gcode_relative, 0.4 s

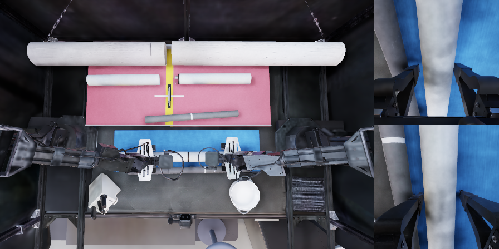R -59 -154 24, 0 23 -97, 100 1 0, 50. L -67 133 26, 0 -25 -97, 100 2 0, 51. Camera 1 1 861, 8 0 -100, 1 -100 1

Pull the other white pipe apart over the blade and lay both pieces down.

T1 G91 G1 X-0.1 Y-0.1 Z1.6 A-0.1 B0.0 C0.0 S44.1
T2 G91 G1 X0.4 Y0.6 Z0.8 A0.0 B0.0 C-0.4 S43.9
